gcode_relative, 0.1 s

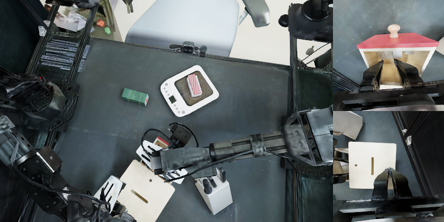R 292 -105 121, 17 46 -87, 93 -36 0, 0. L 152 -43 54, 0 -14 -99, 43 90 -13, 29. Camera 178 -6 745, -29 -4 -96, -16 99 0

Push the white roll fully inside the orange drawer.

T2 G91 G1 X-0.8 Y1.3 Z0.0 A0.2 B0.1 C0.0 S30.3
